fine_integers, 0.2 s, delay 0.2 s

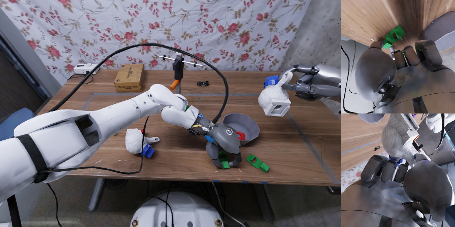R 484 -307 276, 14 95 -28, -99 14 -1, 20, tips -38 -146 234, -38 -176 234, -13 -138 139, 5 -143 129, 24 -148 124. L 348 -167 13, -20 -10 -97, 17 -98 6, 19, tips -54 154 223, -54 182 224, -25 148 130, -6 152 122, 12 163 111. Camera 111 24 538, 69 1 -73, 0 -100 -1
48433,-30686,27575,-12975,14927,9604,2024,-3792,-14598,23382,-3820,-17603,23417,-1279,-13832,13920,505,-14338,12927,2419,-14842,12353,34766,-16711,1338,30321,2452,-3220,1883,-5371,15359,22273,-5367,18206,22389,-2487,14776,12997,-577,15220,12230,1250,16275,11099

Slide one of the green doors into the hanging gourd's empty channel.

48444,-30665,27575,-12840,14972,9629,0,-3797,-14572,23394,-3806,-17564,23403,-1281,-13836,13915,504,-14340,12925,2419,-14842,12353,35369,-16252,5128,29535,3325,-3321,0,-5373,15355,22274,-5365,18205,22389,-2487,14777,12997,-577,15220,12230,1250,16276,11099
